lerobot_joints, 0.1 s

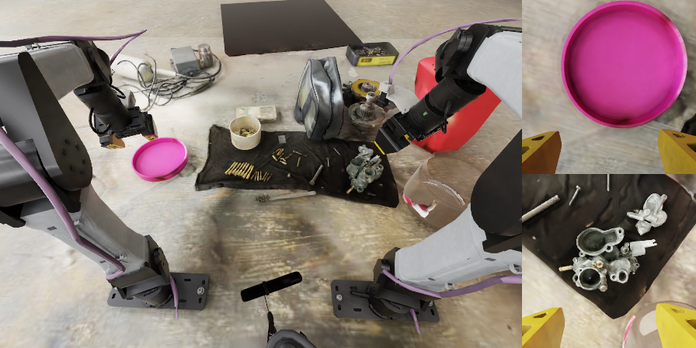R joints -15 86 75 -67 -13 -47, 300 -271 162, 25 16 -95, 55 -83 1, 57. L joints 22 91 73 -57 2 1, 318 348 129, 26 6 -96, 34 -94 3, 64. Camera -107 5 553, 61 4 -79, 5 -100 -1
{"right_j1.pos": -14.6, "right_j2.pos": 85.9, "right_j3.pos": 74.9, "right_j4.pos": -67.1, "right_j5.pos": -12.5, "right_j6.pos": -46.8, "right_grip.pos": 60, "left_j1.pos": 21.6, "left_j2.pos": 91.3, "left_j3.pos": 73.2, "left_j4.pos": -56.7, "left_j5.pos": 2.3, "left_j6.pos": 0.9, "left_grip.pos": 68}

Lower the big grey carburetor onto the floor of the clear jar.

{"right_j1.pos": -14.6, "right_j2.pos": 87.5, "right_j3.pos": 73.5, "right_j4.pos": -65.8, "right_j5.pos": -14.4, "right_j6.pos": -52.3, "right_grip.pos": 49, "left_j1.pos": 26.7, "left_j2.pos": 107.1, "left_j3.pos": 84.0, "left_j4.pos": -63.1, "left_j5.pos": 1.0, "left_j6.pos": 3.7, "left_grip.pos": 56}
